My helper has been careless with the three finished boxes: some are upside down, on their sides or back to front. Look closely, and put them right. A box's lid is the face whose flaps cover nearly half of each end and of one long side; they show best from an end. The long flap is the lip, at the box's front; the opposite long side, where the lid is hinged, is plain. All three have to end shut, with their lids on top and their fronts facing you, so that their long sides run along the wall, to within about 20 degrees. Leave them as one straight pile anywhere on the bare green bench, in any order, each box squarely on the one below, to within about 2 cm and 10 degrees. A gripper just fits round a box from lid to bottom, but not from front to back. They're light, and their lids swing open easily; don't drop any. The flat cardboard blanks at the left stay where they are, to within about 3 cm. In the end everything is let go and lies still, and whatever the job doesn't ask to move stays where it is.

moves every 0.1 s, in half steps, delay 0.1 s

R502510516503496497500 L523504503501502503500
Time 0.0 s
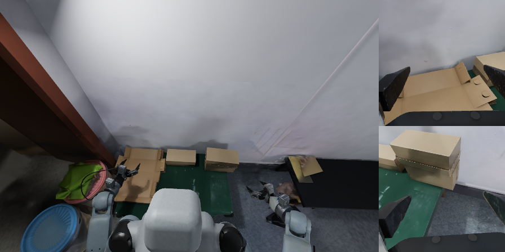C551 R607743327471555578595504532102e596715186 L410744366526526593596503472101e397754212

R502520531507490494500 L547508507
R502522536509486489500e534478521 L570506511505510509500
R504518530511484485500e531476518 L578506512509516515500e453470508
R503520519507486488500 L563506510507514514500e447464507
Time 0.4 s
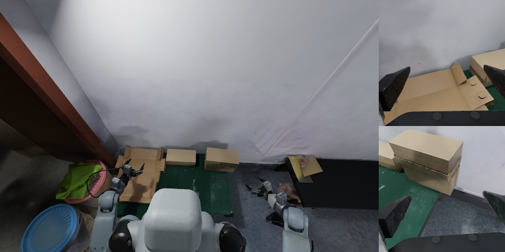C551 R607746333468552579591493541102e600714189 L421745369529524592594511468101e394753213

R502520520510484487486 L566516505508518517491
R501520529514480482486 L572512510513520521491
R501514522510486487490 L552514505507514514493
R502514520510486487481 L551510507509514515484
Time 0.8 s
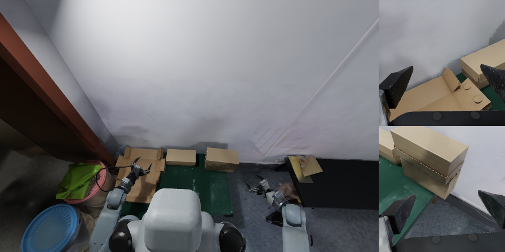C551 R607750337464550579584480550089e605713193 L433747370537523590587524458093e385749216

R501516527513482480484 L562510512513518521486
R501514522510488487488 L551508507510516513490
R503514523511488485478 L551510509510514513480
R505518528516484479481 L562512512515518522482
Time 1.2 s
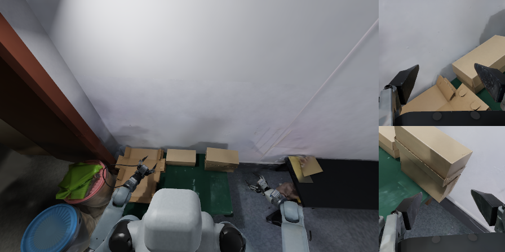C551 R607753343462547580573462557063e609714198 L445749373545520587577541451070e380748223

R501512522510488487486 L551508507511514514488
R503514523510488487478 L551510509511514514479
R502516529516484479481 L562512512515516520481
R503514523511488485487 L549508508511514514487
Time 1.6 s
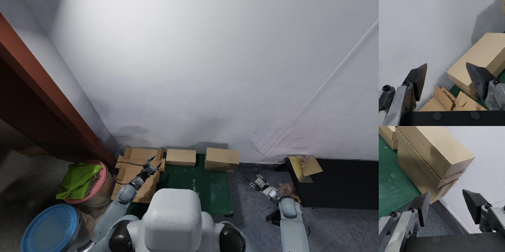C551 R608756348459545580561449560039e612714202 L457751375552518584566555448047e376748231

R502514520512488488482 L551508507512514512480
R505516528517486481485 L562510512518516519483
R504514521511490485489 L551508509512512512489
R503514523513488486489 L551508509514512513486
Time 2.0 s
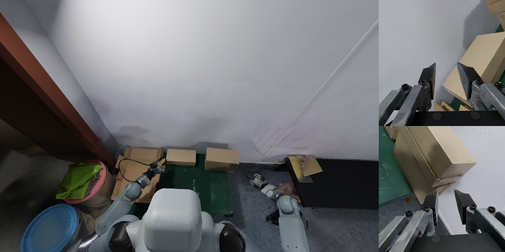C551 R608759351457542580551438560023e615715207 L466752376557515581556565448030e375750239

R502516529519484482491 L562510512521516518488
R503514523512490488494 L549508508512514512492
R504514521513490486500 L548508510514512513493
R503514528520484480500 L563510510521516518495
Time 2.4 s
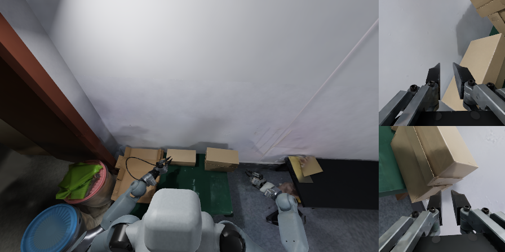C551 R608762357454538580534424555015e618716212 L478754378564512576541579453016e376753248

R503512523514488489500 L551510507513512510500
R505514524514490489500e506522527 L551508509515512511500
R503516528521486483500e506530531 L562510512521514516500
R503510523516490489500 L549510508515512511500
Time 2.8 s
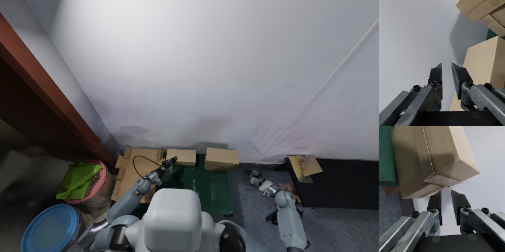C551 R608765361450533580521415548015e621716218 L489755380570509571529587461014e379757256

R504512521516490489500 L551510509516512509500
R503512528523486486500 L562510512524514515500
R503512519517490492500 L551508509515510511500
R492532514516482489500e554352626 L550508511516510509500
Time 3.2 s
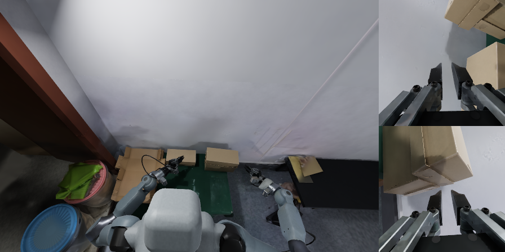C551 R610764367448524582512407535015e626706231 L500757382575506566518594471014e384761264

R491546511520478489500e534412637 L562510512525514513500
R497540507514484493500e517466597 L548510510518510510500
R503532508516488494500 L548510510518510510500
R508524517523488493500 L562508512525512513500
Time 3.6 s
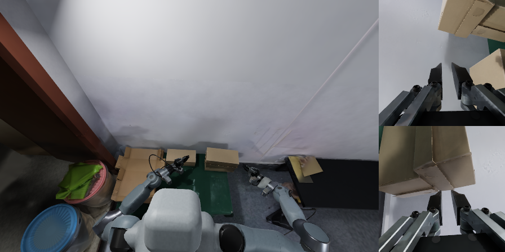C551 R608767370440514578504402521015e631693251 L511758383580503560508599485014e389763271

R505524513516490494500 L551510509516510509500
R506526507511492496500 L544508508511508505500
R508520508514494497500 L544508510513506506500
R502518510512494498500 L545508507511506505500
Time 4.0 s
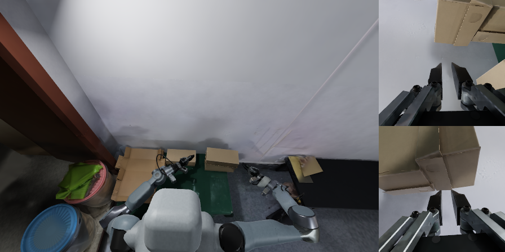C551 R609769373436506576502401510015e631694265 L519760385582501557503600494014e394765277

R504518506508494497500 L536506507509504504500
R506514502505496498500e489508545 L526504505507504503500
R504512506505498498500e490508544 L521504502
R501512507505498498500 L518504504
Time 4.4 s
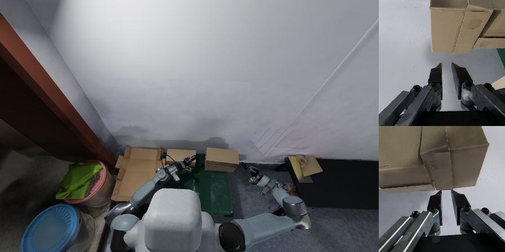C551 R609772374434503575501400505015e629696275 L525761386584500555500600499014e398767281

R500510509 L518502504
R502512505502498501500 L514502504502500501500
R502506505 L512502503
R499508506503498499500 L512502503
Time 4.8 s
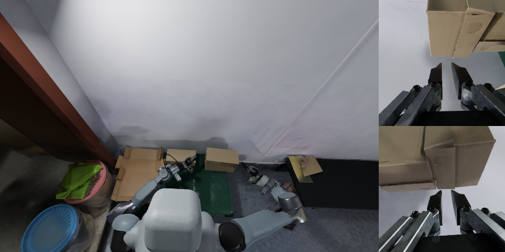C551 R609773375433501574501400502015e627698280 L528761386584500554500600500014e400767282

R501504507 L512500503
R499506506503498499500 L510500502
R500502504 L507500503
L504502502
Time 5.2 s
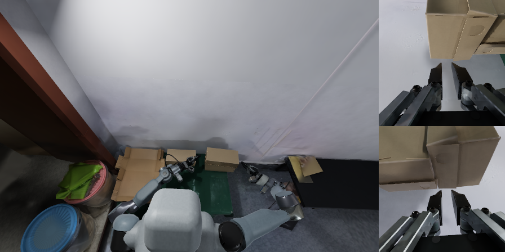C551 R609774376432500573501400501015e626700282 L530761387584500554500600500014e402768283

hold
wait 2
R487498505 L517498501
R474494509 L532494501
R467490510 L542492499
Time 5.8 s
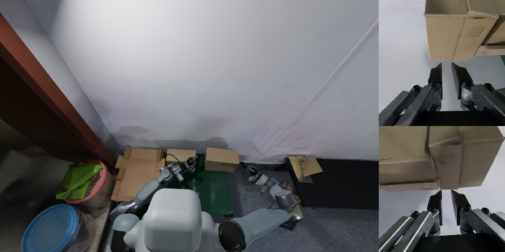C551 R607774377432501573500400501015e626700282 L533761387584500554500600500014e404769284

R471490507 L540496498502502501500
R472492505 L535500495
R475494502 L528502497
R478492499 L522504494
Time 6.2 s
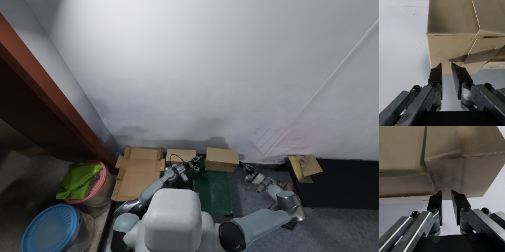C551 R601773378432500573501400501015e627697280 L540760386584500554500600501014e409770286

R480490496501502503500 L521506492499500497500
R480472491 L511486485
R477456488 L506468476
R464448473494496504500 L491458457493504501500
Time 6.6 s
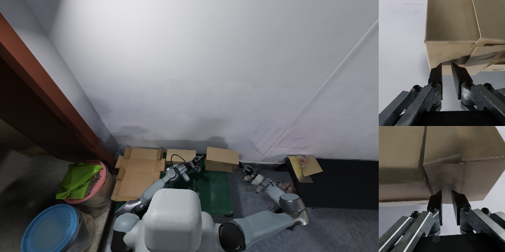C551 R600770376433501575500400501015e629695273 L540758386583500555500600501014e409770285

R450454459487496505500 L477462442484502502500
R451458461491496507500 L481468444487502501500
R450464461482496507500 L478474445480504500500
R445474452468496508500 L473486442469502502500
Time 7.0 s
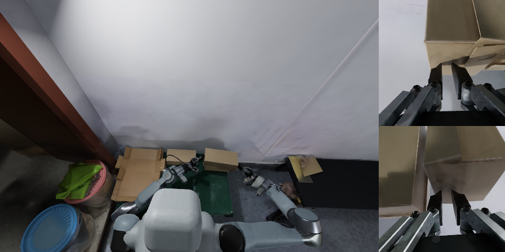C551 R593767366433514573502402520014e631692251 L533754377583511555498599484014e403769281

R441466450470496509500 L469484441466502503500
R440466452471494507500 L468486443464502502500
R435482443465492506500 L465494445464502502500
R432492436460490507500 L466498444466502503500
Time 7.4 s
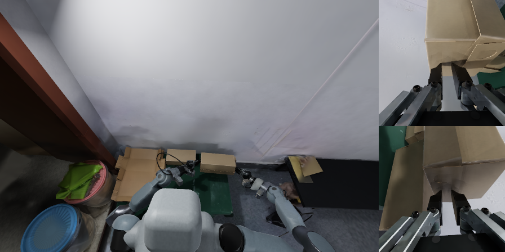C551 R586763358434526570505408539014e630691234 L526753369582526551496592461014e399768278

R431494437462488507500 L464502447466500503500
R433494443466488509500 L464502447464500502500
R434494447466490509500 L461508448464502502500
R432496451466492507500 L462510451464502502500
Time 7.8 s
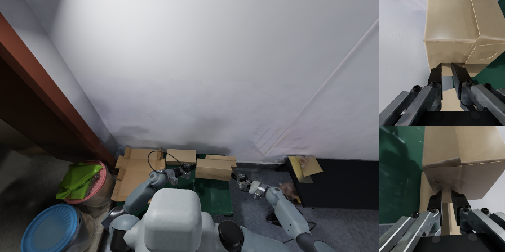C551 R577765347430542558507424564014e628686228 L517755360580540544495578438014e394766276

R432498455467492505500 L461514455463502504500
R432500455466492507500e498516490 L461516455464502502500
R432502462466492507500e501522498 L459518458464502502500
R432502466467494505500 L457522459464500502500
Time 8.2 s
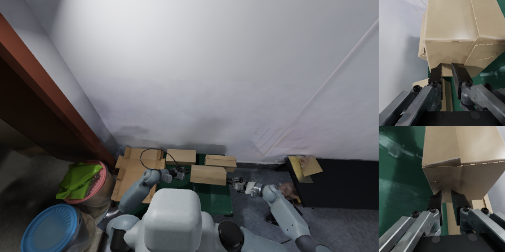C551 R566768337428556542508447584014e628687227 L507760352579554530494556417014e390763275

R430504470467494505500 L456528466464500502500
R430508470467492505500 L455534467462500501500
R431514474466492507500 L456538470462500503500
R432516477465494506500e513528551 L457540473462502503500
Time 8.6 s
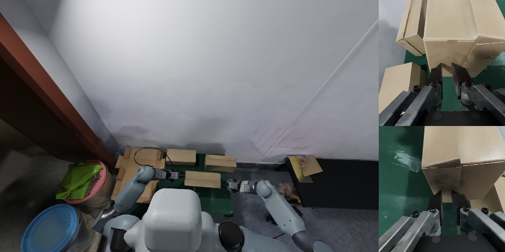C551 R557772332427562527507468594014e629689233 L497767348577561518494535406014e385760274

R434518480465494506500e513528560 L461542474461502500500e463468504
R436518487466494507500 L461542479461500498500e458462506
R440526492468494508500 L464552478463500499500
R447528492473494508500 L471552476468502499500
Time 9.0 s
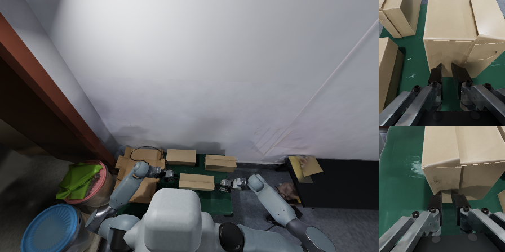C551 R547778330425565509506494600014e631693245 L488776345576564503496509401014e379754274

R460522491480496506500 L484538478475504498500e475472507
R468520493489496506500 L493530482485504495500e470468504
R472520494495496507500 L498528484493504495500
R476518496496498505500 L501526483495502496500
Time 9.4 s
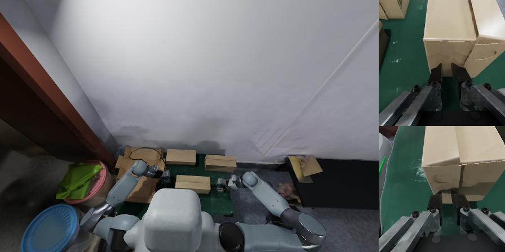C551 R543784329423564501505504600014e632694255 L483784344577564495495498400014e375750274

R477512497 L503518484493502495500
R479508498498498506500e499490528 L505512485495504496500e483480504
R482504496499498506500e498488525 L506508485495504496500e482476507
R485500500 L508506486
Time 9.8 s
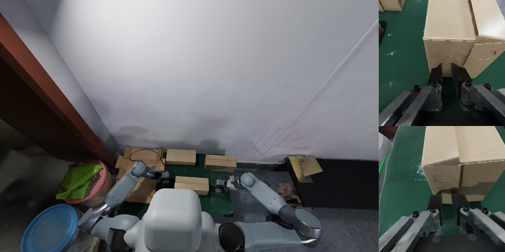C551 R541788328422563499505507600014e631694259 L482788343577563494496495400013e373748273

R486498503 L512504488
R486498503 L511504490
R487500501 L512504488e493490501
R485502500 L512506488e490488502
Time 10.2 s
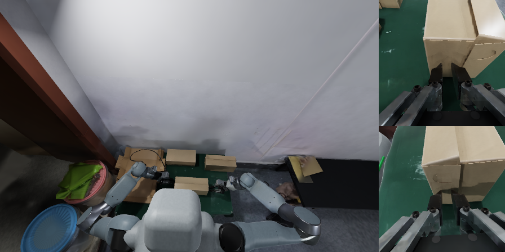C551 R541790328422563500505507600014e631693261 L481791343577563494496495400013e372747274

R486498498 L510502487
R486494498 L512496488
R487492501 L512494488
R487492501 L512494488
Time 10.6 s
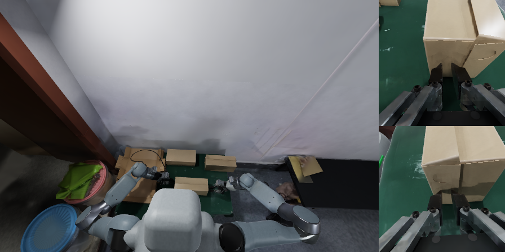C551 R541791328422563500505507600014e631693261 L481791343577563494496495400013e371746274

R487492499 L512494488
R486492498 L512494488
R486490498 L512494488
R487490499 L512494488
R487492499 L512494488
R486492498 L512494488
R486490498 L512494488
R487490499 L512494488
R487490499 L512494488
R486490498 L512494488
R497496501 L502500496500502496500
R508502501501500503500 L491504505500500496500
R522502499 L474500504
R535502495 L457492503
R550502500 L457468514503496503500
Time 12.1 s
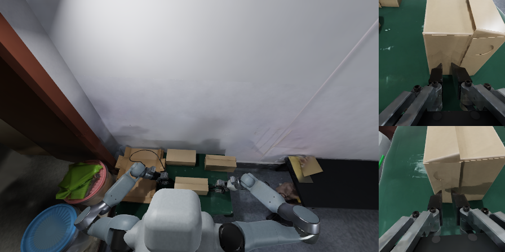C551 R544791328421562500504506600014e631693261 L477791344579561493495495400013e370744273

R556500502 L465446520505494504500
R550500506 L477444518506496502500
R552498510502502496500 L503446528508492506500e485474513
R560498513502502494500 L524446535509486508500e495484522
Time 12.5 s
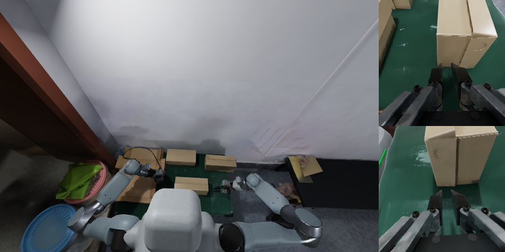C551 R554791328422563499505507600014e632693258 L472781349577564500502497400013e367739274

R563498516505502493500 L535442535514486508500
R561498520505502493500 L543450536515488506500
R560498522504502495500 L554456537513492506500
R561498524504502495500 L558460536510494507500
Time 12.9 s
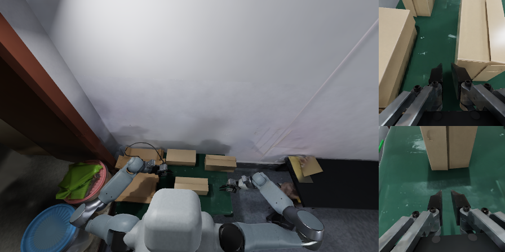C551 R568791332425566502506504600014e632693256 L481771358571569513512507401013e368738282

R539498517 L536474522507496503500e511494540
R535498520502500496500 L539480521506498502500e482436556
R544498524502500494500 L546486531506498507500
R556498533505500493500 L552484540509498510500
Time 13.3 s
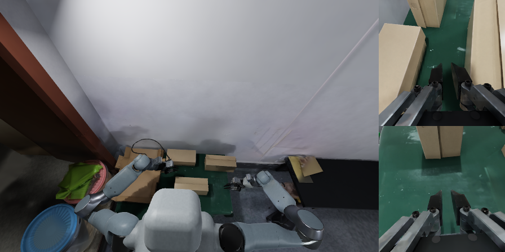C551 R576791336427568503507502600014e632693258 L492766364570569518514511402013e369730293

R534498521 L528492525506498507500
R533498523502500496500 L528498525504500506500
R542498529502500494500 L547500533502500505500e526446570
R553498538505502493500 L560496542506500507500
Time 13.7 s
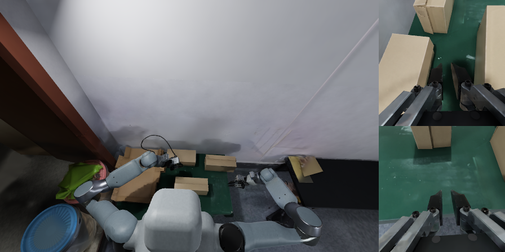C551 R583792340429570504507501600014e631693261 L499766368567571520515513402013e371719305

R533496523 L532498527504500506500
R531498524502500496500 L533504523502502505500
R538498532502500494500 L548510534500502504500e544480554
R548498540503500493500 L562510538500504504500
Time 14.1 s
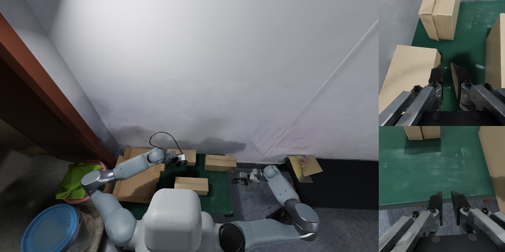C551 R590791346431572506507499600014e631693265 L509766374565573520513515402013e378712317

R531498524 L531506529
R528500530503500497500 L532514527501502503500
R537500536502500496500 L545526533500506504500e550472546
R545502541502502494500 L557530534498508504500e564464554
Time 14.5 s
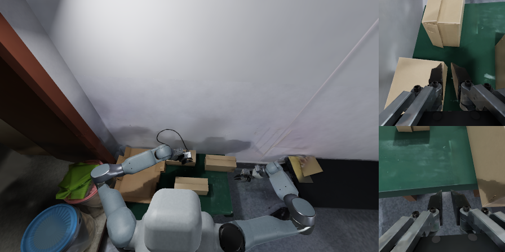C551 R598791354434574507507497600014e630693272 L519770380564575517508515402013e388710327

R528500525 L526518531
R526502526500500496500e491492531 L523526527498504504500
R529502539501500494500e486494546 L536540527494510504500
R539500550503500493500 L546550531493512506500e574478541
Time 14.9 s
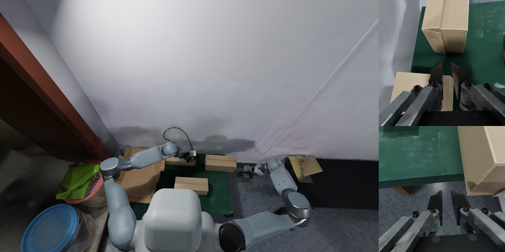C551 R603791361436576509508495600014e628692279 L527777385563577511502513401013e399706334

R527498527 L521530527498504504500e545470526
R521502522500500496500 L511530524498504504500
R517502527 L515536520495508502500
R512500532502500496500 L518540519494508504500
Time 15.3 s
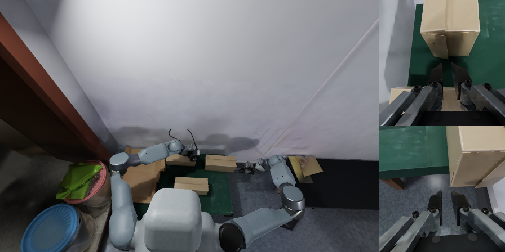C551 R607791367437577509508494600014e626693285 L531782388562578506497511401013e407704338

R514502523 L512534518497504503500
R513502516 L510526513497504501500
R507502514 L506524507e523496508
R504502511 L506520507e517494505
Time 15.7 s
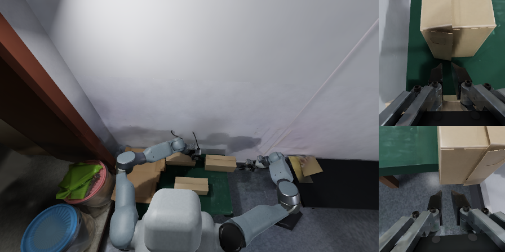C551 R609791371438578510508494599014e624694290 L533788390561579502493508401013e414705340

R502500510 L504516506
R501500507 L504510506
R501500507 L505510504500502500500
R502500505 L504512502
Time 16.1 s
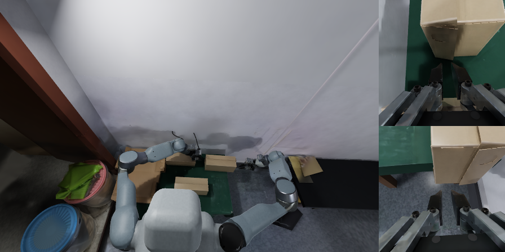C551 R609791373439578510508494599014e622694292 L534790391561579502493508401013e416705341

R501500507 L504510502
R502502505e494492513 L504512502
Re496490509 L503508499
R504500500 L501504498
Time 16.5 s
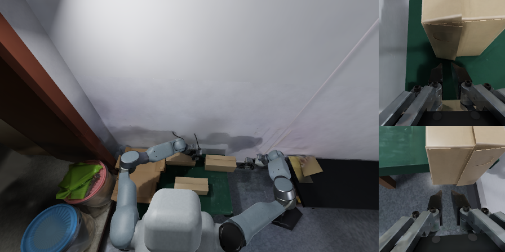C551 R609792374438578509508494600014e621694294 L535792392561579502493508401013e417705341

hold
hold
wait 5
R480498502498500499500 L515498500496500500500
R459494504494502499500 L530494500493502501500
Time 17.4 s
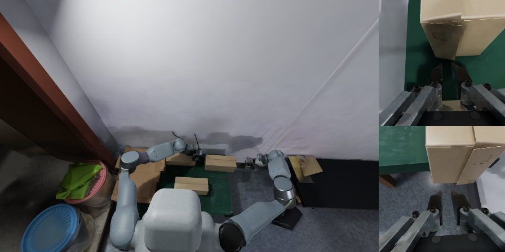C551 R608792374439579510508494599014e621693294 L535792392561579501492507401013e419706342

R452492501 L535494500493500501500
R462496497 L528494501
R473496493498498499500 L521492496500500500500
R479492493 L521490487
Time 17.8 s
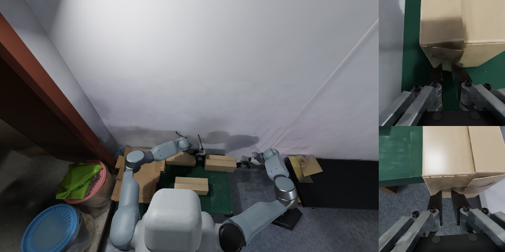C551 R601791374440579508508497600014e622691293 L541792391560580498492504400013e424705343

R484472497 L516468489
R485452500 L513448490
R479426504510498502500 L505414493509504495500
R469408506519496502500 L496394494518504495500
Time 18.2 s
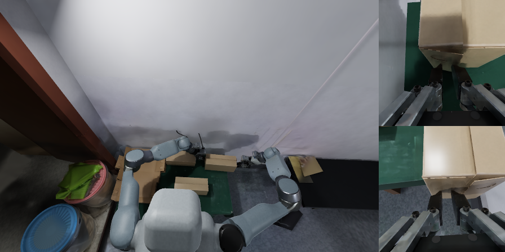C551 R600783374441580509508495600014e624688287 L540784391559580500492506400013e421702342

R459412508530496502500 L488396493527502492500
R452426510539498502500 L480410491536502492500
R441440505539498502500 L470426485536504492500
R434446506539496502500 L464434482536506492500
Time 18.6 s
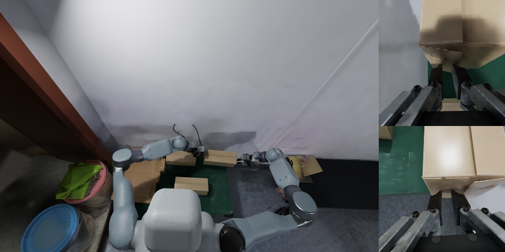C551 R593768376442575530508468594014e630686269 L533765393563575522494533406013e405695337

R424454509539494502500 L455444489537506490500
R422462508538496503500 L451450487537506490500e419482456
R445478500523496503500 L474472484520504494500e455482474
R443484501523494503500 L472478484520506494500
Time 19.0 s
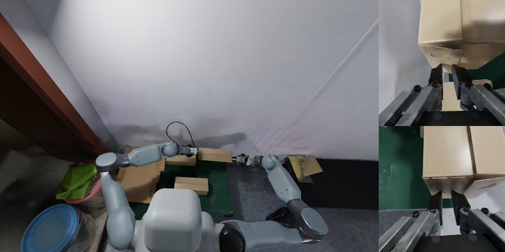C551 R583763377441568544507450586014e631689258 L523759393566566535494551414013e391693330

R432482512533494504500 L458472491531508489500
R413488506537492505500 L441480490535508489500
R413500504534492506500 L443488486534508491500
R414506502534488508500 L444498484532508492500
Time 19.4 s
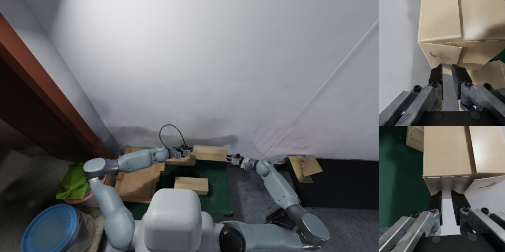C551 R570760383439551560506426568014e632691256 L509753396571549550495574433013e377694319

R416510503534486508500 L445500485533508490500e442532438
R418514504532484507500 L445504487530508491500e448536438
R418516504531482509500 L445508487530508491500
R421520505531482509500 L450506489530508491500
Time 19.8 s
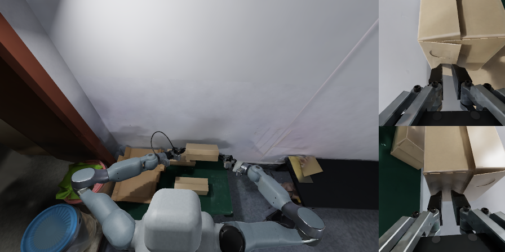C551 R557761386432533565504413549014e631691263 L497753397575534557497588452013e368698309

R423524506530480506500 L451516487529508493500
R423524506530478506500 L450518489530506496500
R425524507530478506500 L450520489528506495500
R424524509531480505500 L452522490528506495500
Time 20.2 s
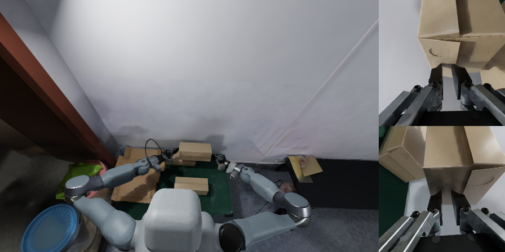C551 R543766389422513561502403524014e626694282 L483755397578515561499598478013e363702300

R424526510531480503500 L449526493530506496500
R423526512532484501500e451530598 L447528492529506498500e495532481
R427526512529490499500e449524591 L450530494525504498500e497534486
R437522503520490500500 L463524495519502497500
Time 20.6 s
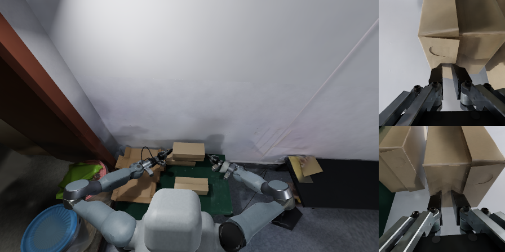C551 R532770393418501557501400503014e620699296 L472759397579501561500600498013e362706297

R450520500511494500500 L476522496510502498500
R455518502506498501500 L482518496505504498500
R458512501e468500543 L486514498
R463508499504496502500e467492545 L490512498503502499500
